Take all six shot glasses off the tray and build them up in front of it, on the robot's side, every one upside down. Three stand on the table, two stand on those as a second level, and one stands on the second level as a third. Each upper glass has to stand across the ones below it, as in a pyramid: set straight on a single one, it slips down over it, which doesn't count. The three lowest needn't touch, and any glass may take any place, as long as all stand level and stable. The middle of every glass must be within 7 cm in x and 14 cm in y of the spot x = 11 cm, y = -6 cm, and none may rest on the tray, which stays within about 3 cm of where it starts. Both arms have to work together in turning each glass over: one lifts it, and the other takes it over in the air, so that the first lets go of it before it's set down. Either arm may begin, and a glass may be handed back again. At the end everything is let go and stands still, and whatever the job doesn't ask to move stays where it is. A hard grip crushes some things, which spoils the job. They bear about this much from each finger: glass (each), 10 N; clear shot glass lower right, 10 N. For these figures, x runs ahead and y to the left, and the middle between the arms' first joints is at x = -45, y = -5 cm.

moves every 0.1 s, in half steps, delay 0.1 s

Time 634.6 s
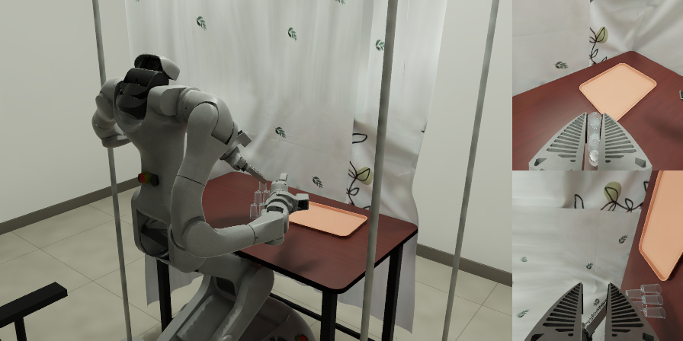C520 R525666685513501599501600499043e451651552 L506681720570569519526500404025e365617707

L498508504
L497506503
L498504501
L498504501
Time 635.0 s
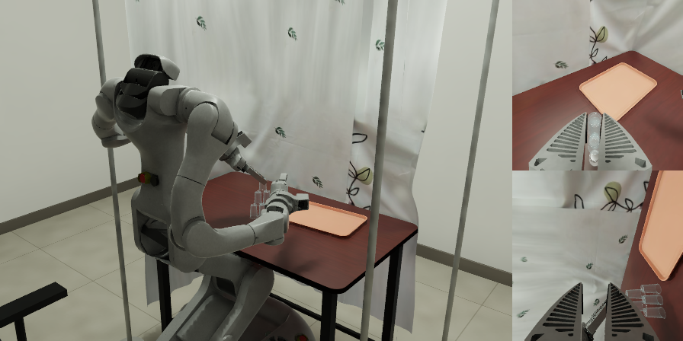C520 R525666685513501599501600499043e451651552 L506682720570569519526500404025e365617707

L500504503
hold
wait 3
L500500500498500501512
L500502500498500501512
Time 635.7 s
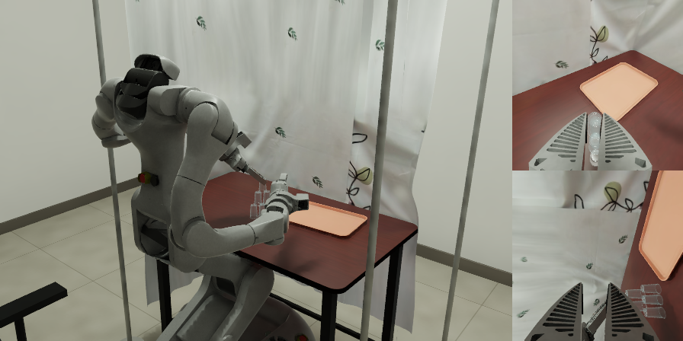C520 R525666685513501599501600499043e451651552 L506682721569569519527500404028e365617707

L496488498500502500508
L492474496
L481450495500500494500
L469432495502500490500
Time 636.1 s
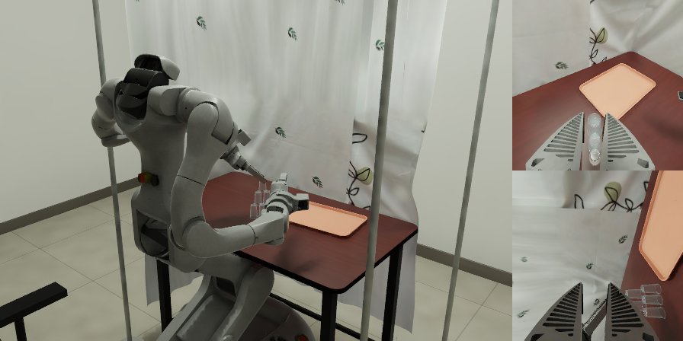C520 R525666685513501599501600499043e451651552 L505676720571568519526500403035e361614706

L456446488504500483524
L448462481506500476524
L449492477504500483514
L458514472501502489500
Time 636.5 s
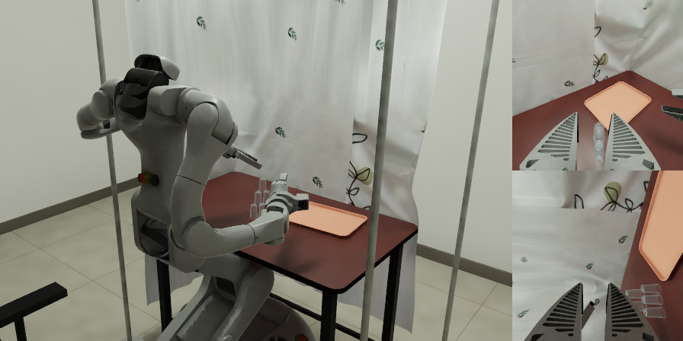C520 R525666685513501599501600499043e451651552 L498664719580555523527501404058e347606701

L474510485501502492500e463498466
L483514486e477516472
L492510491
L497504497
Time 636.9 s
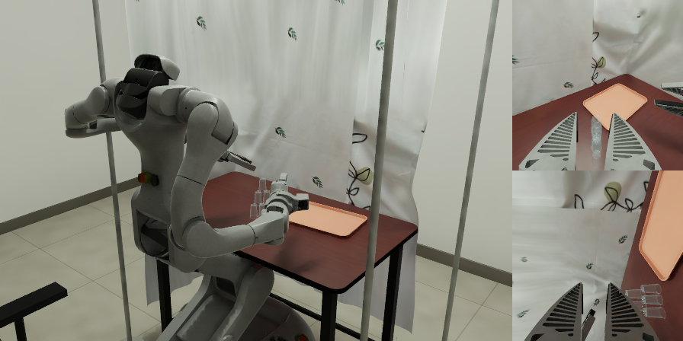C520 R525666685513501599501600499043e451651552 L494665718583552522526500403058e340604696

hold
hold
hold
hold
hold
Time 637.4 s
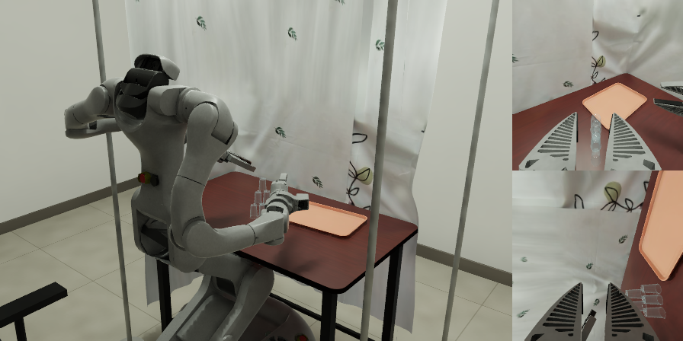C520 R525666685513501599501600499043e451651552 L494665718583552522526500403058e340605695

hold
hold
hold
hold
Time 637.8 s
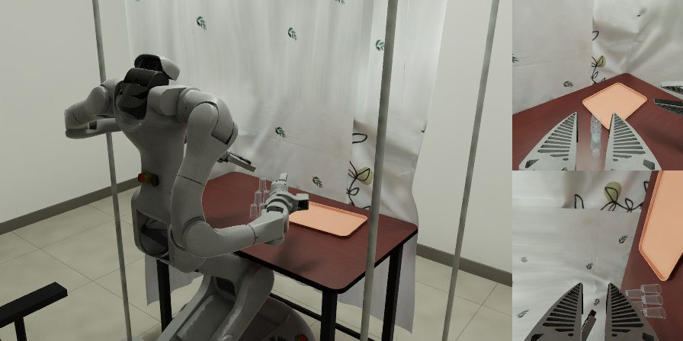C520 R525666685513501599501600499043e451651552 L494665718583552522526500403058e340605695

hold
hold
hold
hold
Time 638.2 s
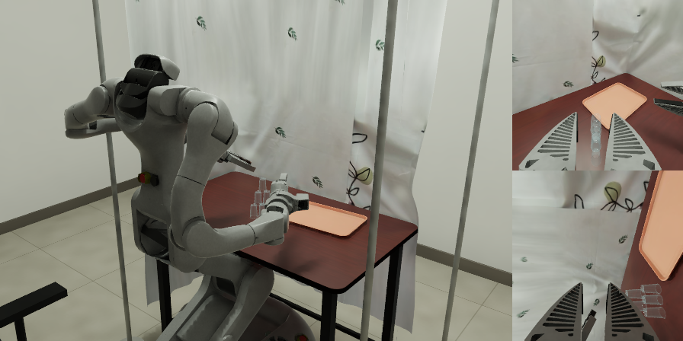C520 R525666685513501599501600499043e451651552 L494665718583552522526500403058e340605695

done
